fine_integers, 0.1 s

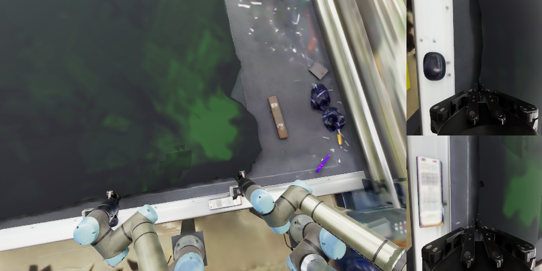R 311 5 55, 26 0 -97, 97 0 26, 9. L 310 615 53, 25 0 -97, 97 1 25, 9. Camera 372 266 1057, 19 -11 -98, -14 -99 8
31093,492,5491,20803,20855,2709,853,30989,61529,5334,20798,20947,2655,910

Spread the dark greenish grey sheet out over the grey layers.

35158,710,3207,20907,20949,2576,3,35157,61809,3179,20882,21034,2484,37
